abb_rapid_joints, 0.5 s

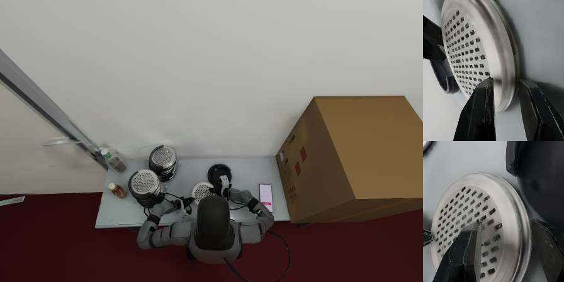R joints -32 -35 40 -5 89 36 -16, 262 6 26, 36 69 -63, 36 -73 -59, 43. L joints 7 62 -9 -11 56 -43 -9, 193 124 22, 37 -68 -63, -30 55 -77, 20. Camera -81 24 1197, 50 0 -87, 1 -100 1
T_ROB_R: MoveAbsJ [-31.9,-35.0,40.5,-5.1,88.6,36.4,-15.7], vmax, fine, tool0;
T_ROB_R: g_MoveTo 42.5;
T_ROB_L: MoveAbsJ [7.2,62.4,-9.3,-11.3,56.3,-42.8,-9.5], vmax, fine, tool0;
T_ROB_L: g_MoveTo 20.1;

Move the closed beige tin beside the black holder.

T_ROB_R: MoveAbsJ [-32.5,-35.9,39.0,-8.9,93.3,39.1,-19.7], vmax, fine, tool0;
T_ROB_R: g_MoveTo 42.0;
T_ROB_L: MoveAbsJ [8.6,64.6,-7.2,-14.3,51.8,-42.6,-11.7], vmax, fine, tool0;
T_ROB_L: g_MoveTo 12.2;
